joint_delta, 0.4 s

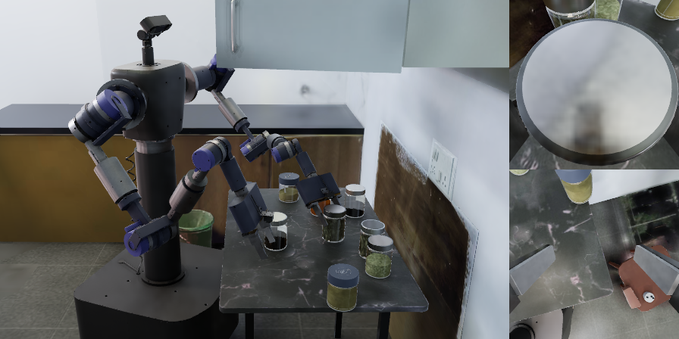R joints 130 -70 -65 -99 10 120 -14, 585 -476 183, 42 4 -91, 9 -100 0, 90. L joints 38 96 -43 -59 -13 58 -29, 688 -40 86, 58 -40 -70, -57 -82 -1, 82. Camera 989 -1673 873, -33 88 -34, 94 35 0

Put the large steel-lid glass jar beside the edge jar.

R500500500500500500500499 L443492479560465487522496
